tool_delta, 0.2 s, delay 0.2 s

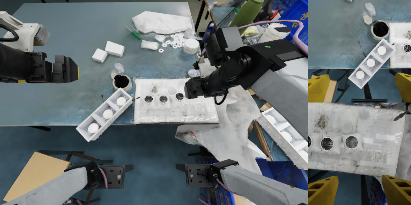R 167 373 232, -4 94 33, 99 -1 15, 63. L -276 254 213, -2 89 46, 100 1 3, 94. Camera 556, 0 90 44, 100 0 0

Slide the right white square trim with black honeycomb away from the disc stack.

R512483550501490496499
